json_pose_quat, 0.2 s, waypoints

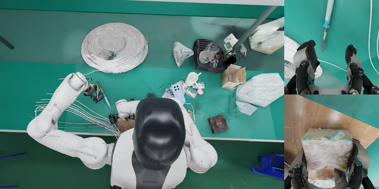R 278 156 31, 4 1 -100, 92 39 4, 88. L 399 380 157, 5 -20 -98, -68 71 -18, 57. Camera 20 40 1330, 31 0 -95, 4 -100 1
{"right": {"position": [0.278, 0.156, 0.031], "rotation": [0.015, 0.551, 0.834, 0.015], "gripper": 0.088}, "left": {"position": [0.399, 0.380, 0.157], "rotation": [0.014, 0.367, -0.925, 0.102], "gripper": 0.057}}

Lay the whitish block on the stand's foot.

{"right": {"rotation": [0.015, 0.551, 0.834, 0.016], "gripper": 0.054}, "left": {"gripper": 0.056}}
